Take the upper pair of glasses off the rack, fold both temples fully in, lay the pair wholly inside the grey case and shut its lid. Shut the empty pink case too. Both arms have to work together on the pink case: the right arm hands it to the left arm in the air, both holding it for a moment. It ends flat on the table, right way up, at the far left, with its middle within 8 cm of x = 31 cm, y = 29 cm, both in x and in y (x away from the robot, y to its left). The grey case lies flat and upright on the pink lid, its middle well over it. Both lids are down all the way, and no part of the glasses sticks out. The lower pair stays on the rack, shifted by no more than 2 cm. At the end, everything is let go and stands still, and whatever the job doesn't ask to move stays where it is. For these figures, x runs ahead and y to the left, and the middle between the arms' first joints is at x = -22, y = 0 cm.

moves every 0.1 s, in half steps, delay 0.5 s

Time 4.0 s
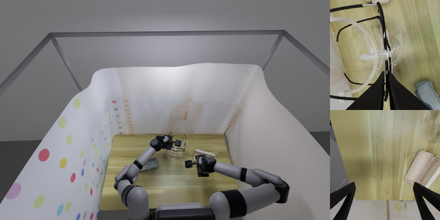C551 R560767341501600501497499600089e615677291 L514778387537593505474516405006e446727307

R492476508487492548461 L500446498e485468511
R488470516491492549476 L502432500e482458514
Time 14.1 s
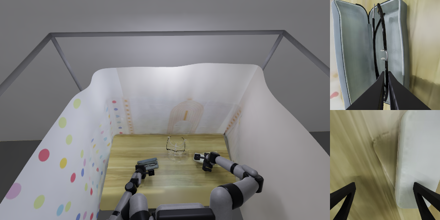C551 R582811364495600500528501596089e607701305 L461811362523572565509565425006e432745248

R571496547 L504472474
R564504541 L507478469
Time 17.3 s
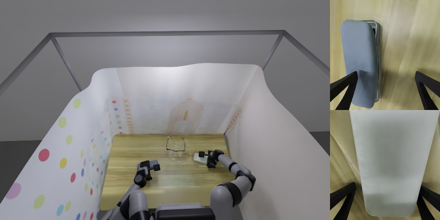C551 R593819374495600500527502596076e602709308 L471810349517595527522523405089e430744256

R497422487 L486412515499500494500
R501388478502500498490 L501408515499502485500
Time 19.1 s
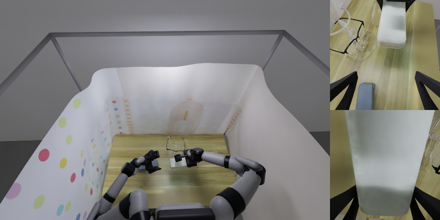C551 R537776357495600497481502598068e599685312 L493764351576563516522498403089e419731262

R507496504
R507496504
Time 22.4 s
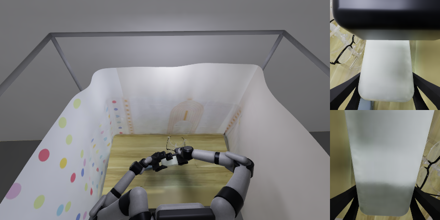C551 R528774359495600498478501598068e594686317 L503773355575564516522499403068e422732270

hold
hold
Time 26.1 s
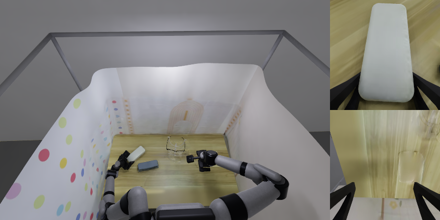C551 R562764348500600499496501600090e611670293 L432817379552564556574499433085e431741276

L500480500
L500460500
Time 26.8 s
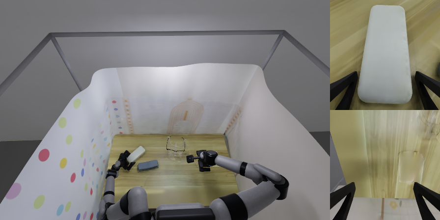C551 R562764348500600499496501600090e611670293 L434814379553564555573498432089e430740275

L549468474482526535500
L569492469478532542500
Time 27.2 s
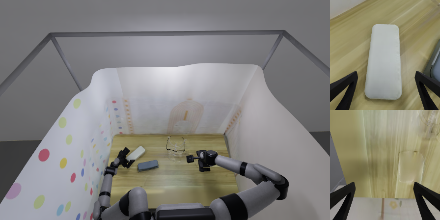C551 R562764348500600499496501600090e611670293 L434802379552566554573498432089e423735270

L562488479478532542500
L565486484480530541500
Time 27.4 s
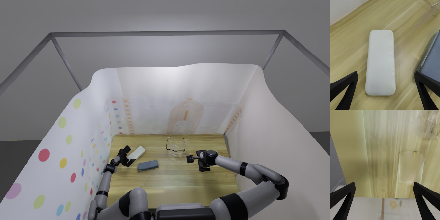C551 R562764348500600499496501600090e611670293 L439798376548575545567502426089e420730270

L573484488483532539500
L573486486481532539500
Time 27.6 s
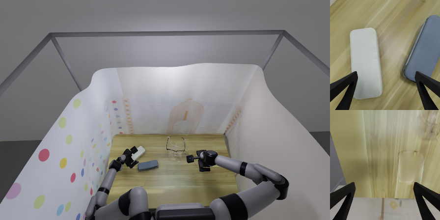C551 R562764348500600499496501600090e611670293 L447800372541585533557504418089e419726273

L573486488481530539500
L538484503491516522500
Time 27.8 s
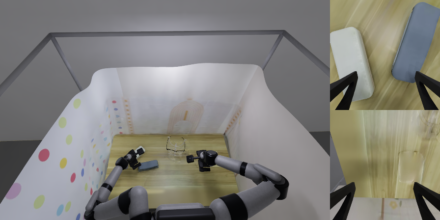C551 R562764348500600499496501600090e611670293 L452801368529594519547503412089e419723278

L515484514501504506500
L491492510
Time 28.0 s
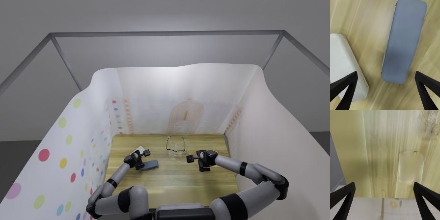C551 R562764348500600499496501600090e611670293 L459801364517598509535502406089e421721284

L492500500
L496498501
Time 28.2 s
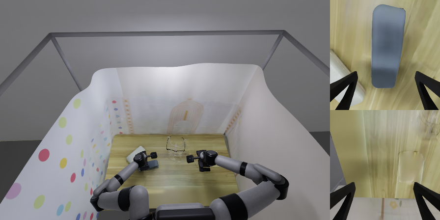C551 R562764348500600499496501600090e611670293 L466801361503600499524498403089e425720291

L494500499
L496500499
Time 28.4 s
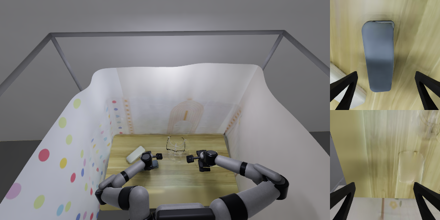C551 R562764348500600499496501600090e611670293 L470799363501600499521499402089e427719294

hold
hold
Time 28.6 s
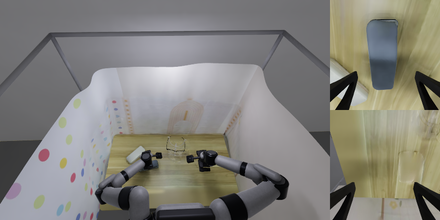C551 R562764348500600499496501600090e611670293 L469799363501600499521499402089e427718295

hold
L497530505500500500494
L495560511500500500494
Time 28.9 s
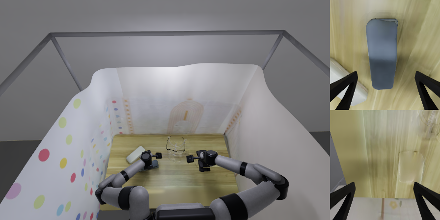C551 R562764348500600499496501600090e611670293 L469799363501600499522499402089e427718295

L498578508
L511582496
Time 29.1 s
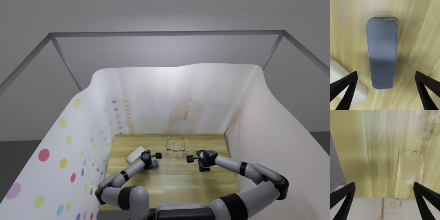C551 R562764348500600499496501600090e611670293 L469799363501600499522499402089e427719295

L513558497
L510532502
L507510506
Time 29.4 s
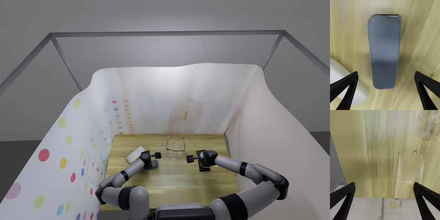C551 R562764348500600499496501600090e611670293 L466803365499600499523499403083e429721295

L506500510
L505498505502502498460
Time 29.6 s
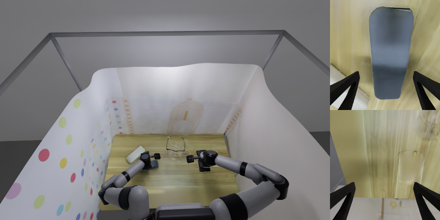C551 R562764348500600499496501600090e611670293 L466812364499600498523498403083e431725295

L505498505502502498460
L503498505502502498460
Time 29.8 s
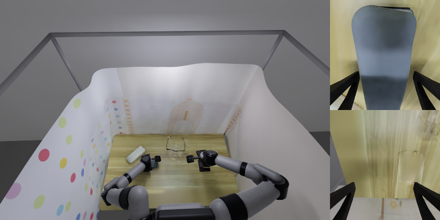C551 R562764348500600499496501600090e611670293 L467816362500600497523497403083e433727295

L503500503502500498460
L503500503502500500460
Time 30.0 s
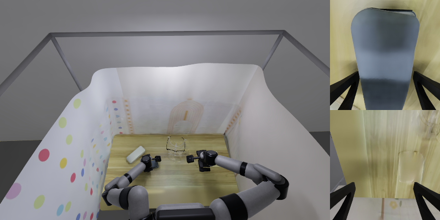C551 R562764348500600499496501600090e611670293 L467816363500600497523497403083e433728295

L502500502500500500460
hold
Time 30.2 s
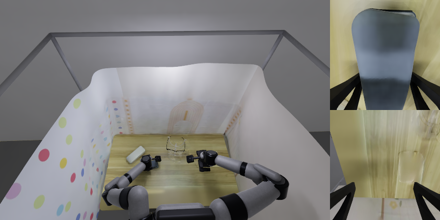C551 R562764348500600499496501600090e611670293 L467816363500600497523497403057e433727295

hold
L500480498
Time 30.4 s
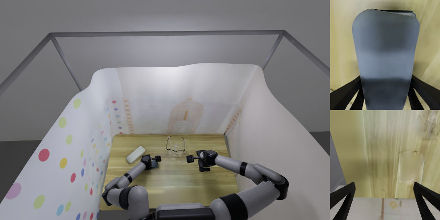C551 R562764348500600499496501600090e611670293 L467816364500600498522498403057e433727295

L500460498
L500426502
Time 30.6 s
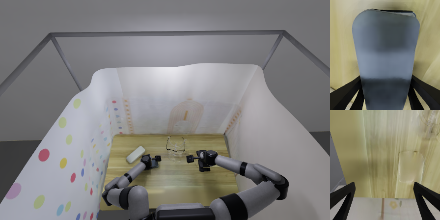C551 R562764348500600499496501600090e611670293 L467816364500600499522499403057e433727295

L492404506500498500490
L461420534502478500490
L432446556502462500490
L409480567498450502490
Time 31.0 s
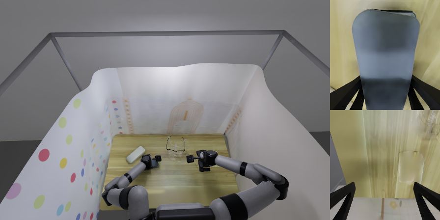C551 R562764348500600499496501600090e611670293 L468813364500600499522499402057e432726295

L413496568496448499490
L424504571499448496490
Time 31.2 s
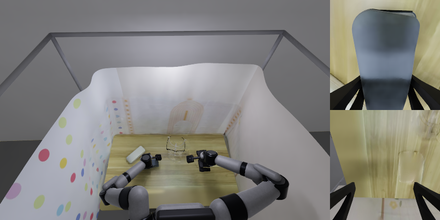C551 R562764348500600499496501600090e611670293 L468805364501600498522498403057e430722295

L430506574501448496490
L458530550500468498490
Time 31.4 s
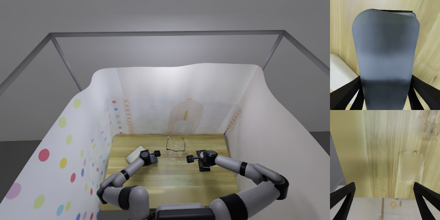C551 R562764348500600499496501600090e611670293 L461799370500600500535500406057e429720297

L488550526500488500490
L512546509
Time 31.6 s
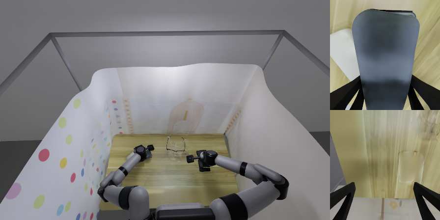C551 R562764348500600499496501600090e611670293 L450799377498600499552500415057e432720300

L512534501
L502512502
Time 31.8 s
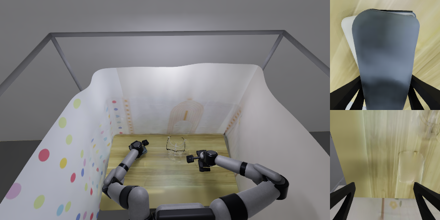C551 R562764348500600499496501600090e611670293 L441800384500600498568498426057e436721304

L493502505
L493500503
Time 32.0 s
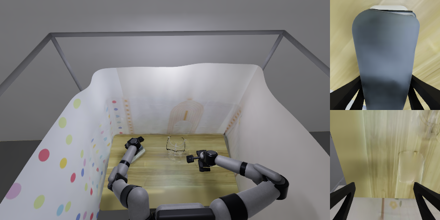C551 R562764348500600499496501600090e611670293 L438803387499600499571500430057e441723308

L493500503
L494500501e499508496
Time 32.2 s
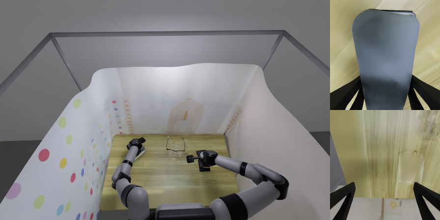C551 R562764348500600499496501600090e611670293 L441808386501600497571497430057e444724309

L494500501
hold
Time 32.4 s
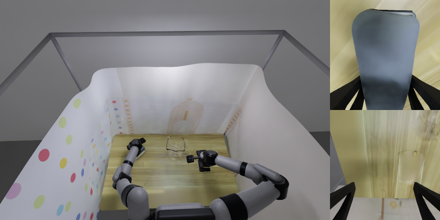C551 R562764348500600499496501600090e611670293 L441808387501600498571498430057e444724309

hold
hold
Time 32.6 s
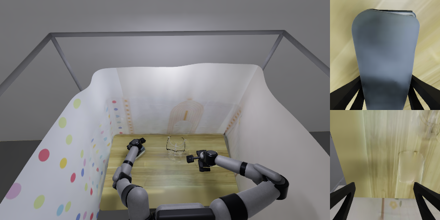C551 R562764348500600499496501600090e611670293 L441808387501600498571498430057e444724309

L502500500500500498534
L502500500500500498534
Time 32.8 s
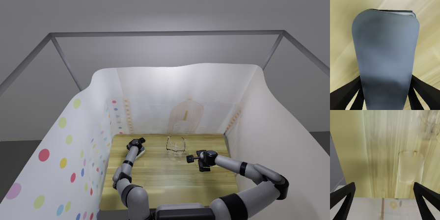C551 R562764348500600499496501600090e611670293 L439808387499600499572500430057e444725309

L502500500500500500530
L500500500500500500510
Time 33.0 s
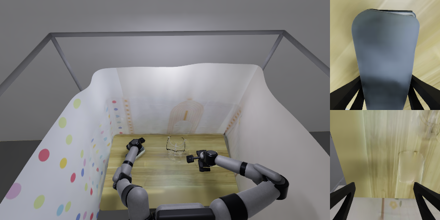C551 R562764348500600499496501600090e611670293 L439808387499600499572500430057e444725309

hold
hold
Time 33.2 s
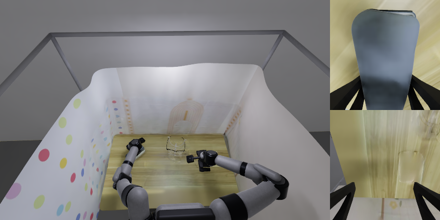C551 R562764348500600499496501600090e611670293 L440808387500600499571499430059e444725309

hold
L500464500
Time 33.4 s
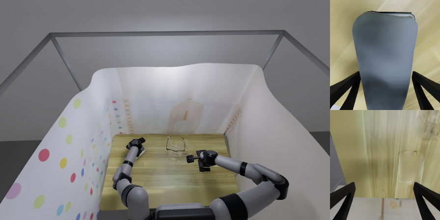C551 R562764348500600499496501600090e611670293 L440808387500600499571499430088e444725309

L500428500
L499408487502504500500
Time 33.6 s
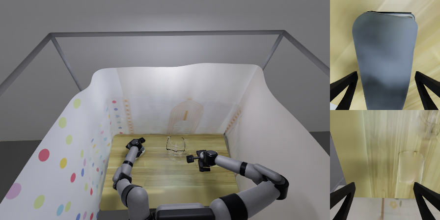C551 R562764348500600499496501600090e611670293 L440808387500600499571499430089e444725308

L499402477502510500500
L504416446500518502500
L509426424498524502500
L513430415498528502500
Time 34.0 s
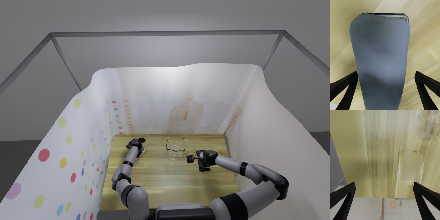C551 R562764348500600499496501600090e611670293 L441803386501600498571498429089e441723307

L508434410498528502500
L501464443498514502500
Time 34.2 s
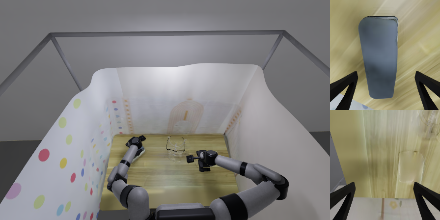C551 R562764348500600499496501600090e611670293 L442792385501600500568499427089e435719304

L491494475
L495508493
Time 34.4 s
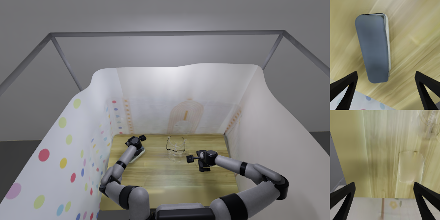C551 R562764348500600499496501600090e611670293 L445783379501600501561500421089e428714299

L501506494
L499506496
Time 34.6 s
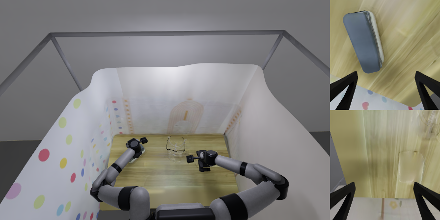C551 R562764348500600499496501600090e611670293 L447776371501600501552501415089e422708294

L499504496
hold
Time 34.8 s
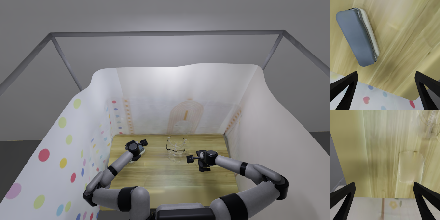C551 R562764348500600499496501600090e611670293 L445774369500600501551501414089e419706291

hold
hold
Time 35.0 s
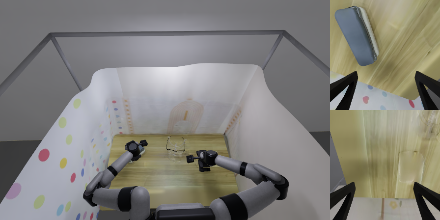C551 R562764348500600499496501600090e611670293 L446774369500600501551501414089e419706291

hold
hold
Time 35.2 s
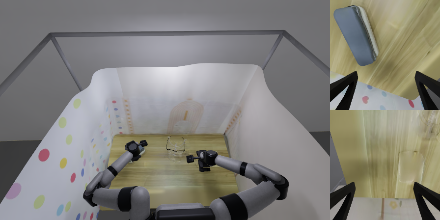C551 R562764348500600499496501600090e611670293 L445775368500600500551500414089e419706291

hold
hold
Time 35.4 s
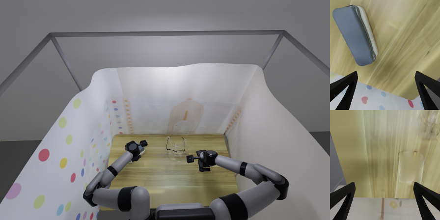C551 R562764348500600499496501600090e611670293 L446775368500600500551500414089e419706291

hold
hold
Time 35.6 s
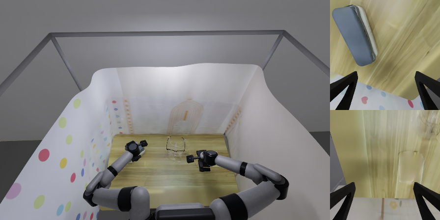C551 R562764348500600499496501600090e611670293 L446775368500600500551500414089e419706291

hold
hold
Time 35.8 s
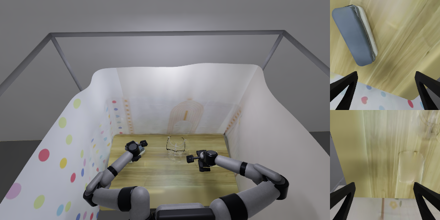C551 R562764348500600499496501600090e611670293 L446775368500600500551500414089e419706291

hold
hold
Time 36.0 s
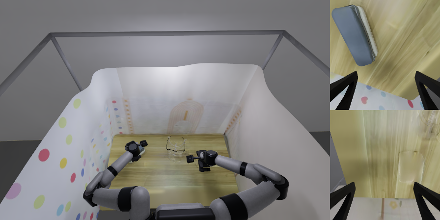C551 R562764348500600499496501600090e611670293 L446775368500600500551500414089e419706291

hold
